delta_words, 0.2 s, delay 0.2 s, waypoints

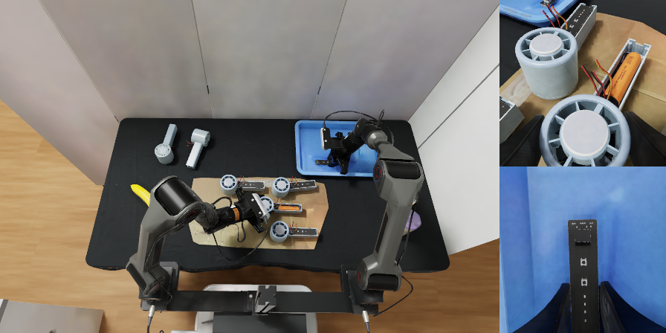R 305 998 538, -26 96 1, 3 0 100, 20. L 54 965 353, 75 52 40, 47 0 -88, 59. Camera 1013, 0 89 46, 100 0 0

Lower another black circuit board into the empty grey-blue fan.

R left 7 up 23 near 9 tipaway 0 close 6 L close 41
